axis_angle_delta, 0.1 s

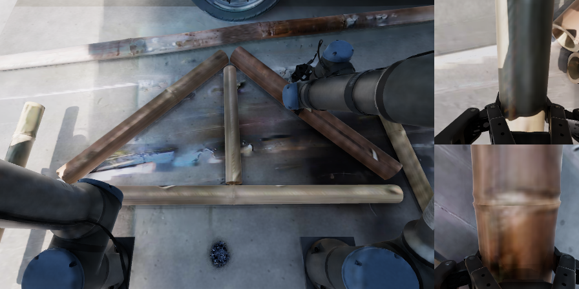R 579 -357 37, 0 0 -100, 70 -72 0, 75. L 197 649 142, 0 0 -100, 0 -100 0, 50. Camera 77 2 848, 38 0 -92, 0 -100 0

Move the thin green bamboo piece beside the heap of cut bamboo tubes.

right position: -0.2 -0.1 -0.3; rotation: -0.26 0.95 -0.16 0.2; gripper: 3.5
left position: 0.0 0.0 0.0; gripper: 1.0
